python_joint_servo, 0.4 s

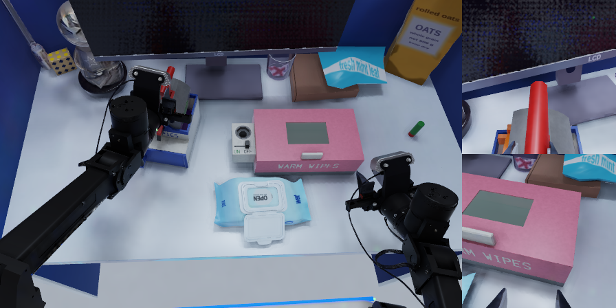R joints -11 46 29 -10 -20 -10, 307 -310 157, 87 15 -47, 17 -99 -1, 35. L joints -21 96 68 11 -9 2, 497 130 224, 93 -22 -30, -25 -97 -7, 23. Camera 7 20 851, 46 -5 -89, -6 -100 2
right.servo_j([-0.198, 0.810, 0.499, -0.172, -0.355, -0.182])
right.gripper.move(0.035)
left.servo_j([-0.361, 1.675, 1.194, 0.196, -0.163, 0.030])
left.gripper.move(0.023)

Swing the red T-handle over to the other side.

left.servo_j([-0.244, 1.655, 1.150, 0.222, -0.047, -0.284])
left.gripper.move(0.022)
